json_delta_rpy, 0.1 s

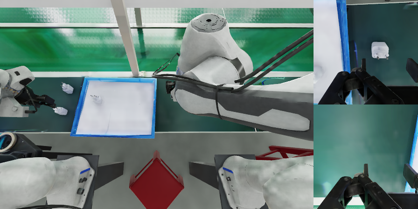R 322 -105 180, -1 0 -100, 2 100 0, 61. L 292 515 127, 0 0 -100, 3 100 0, 69. Camera 71 3 713, 36 -1 -93, 0 -100 0

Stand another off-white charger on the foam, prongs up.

{"left": {"position": {"x": 0.2, "y": 0.1, "z": -17.1}, "rotation": {"roll": 0.0, "pitch": -0.1, "yaw": 0.0}, "grip": 0.78}}
